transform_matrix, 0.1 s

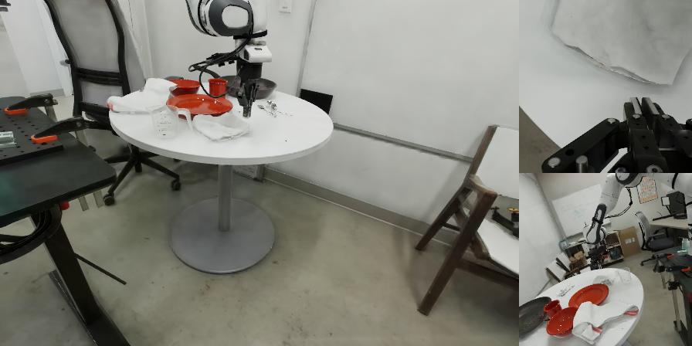R 629 -253 81, 2 -1 -100, 96 29 2, 7. Camera 16 -769 350, 69 50 -52, 63 -77 10
matrix: -0.289 0.957 0.019 0.629 0.957 0.289 -0.005 -0.253 -0.011 0.017 -1.000 0.081; gripper: 0.007

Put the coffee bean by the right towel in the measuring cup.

matrix: -0.453 0.891 -0.007 0.577 0.891 0.453 -0.007 -0.217 -0.003 -0.009 -1.000 0.120; gripper: 0.000
